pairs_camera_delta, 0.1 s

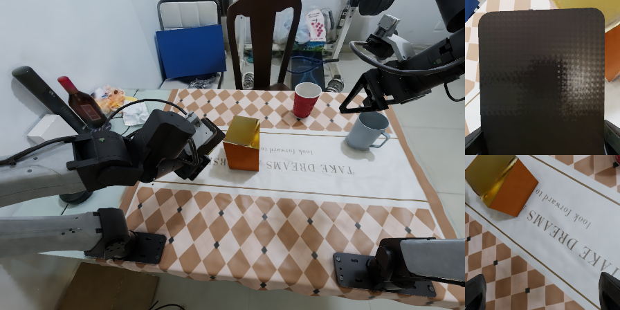R 251 -102 397, -41 25 88, 85 -26 47, 81. L -99 -18 520, 27 -20 94, 72 69 -6, 77. Camera 552, -5 -58 -81

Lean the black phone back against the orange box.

R: position x=-36 y=+5 z=+5 rotation rx=-0.8 ry=-9.3 rz=-4.4 grip=-6 | L: position x=+25 y=-23 z=-26 rotation rx=+11.9 ry=+4.0 rz=+6.9 grip=-17
